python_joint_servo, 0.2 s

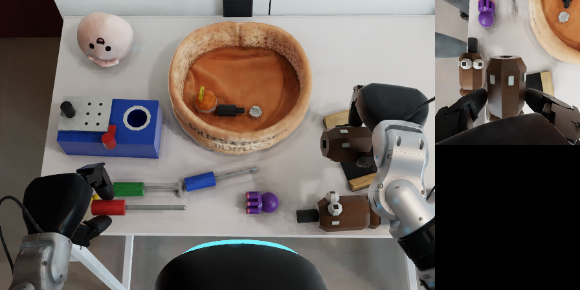R joints -30 -41 27 -10 -50 43 45, 338 -166 106, -8 19 -98, 99 12 -6, 49, tips -17 55 129, -18 113 126, -50 44 58. L joints 15 55 -16 -30 24 27 7, 243 194 72, 19 -39 -90, 97 -10 24, 21, tips 8 69 122, 10 97 128, 46 41 54. Camera 1 3 849, 40 4 -92, 3 -100 -3
right.servo_j([-0.520, -0.721, 0.468, -0.166, -0.875, 0.747, 0.786])
right.gripper.move(0.049)
right.move_thumb(-0.017, 0.055, 0.129)
right.move_index(-0.018, 0.113, 0.126)
right.move_middle(-0.050, 0.044, 0.058)
left.servo_j([0.258, 0.964, -0.284, -0.522, 0.413, 0.478, 0.124])
left.gripper.move(0.021)
left.move_thumb(0.008, 0.069, 0.122)
left.move_index(0.010, 0.097, 0.128)
left.move_middle(0.046, 0.041, 0.054)

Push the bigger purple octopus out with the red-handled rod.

right.servo_j([-0.520, -0.721, 0.468, -0.167, -0.875, 0.746, 0.788])
right.gripper.move(0.002)
right.move_thumb(-0.017, 0.055, 0.128)
left.servo_j([0.252, 0.939, -0.309, -0.456, 0.417, 0.435, 0.165])
left.gripper.move(0.006)
left.move_index(0.010, 0.098, 0.129)
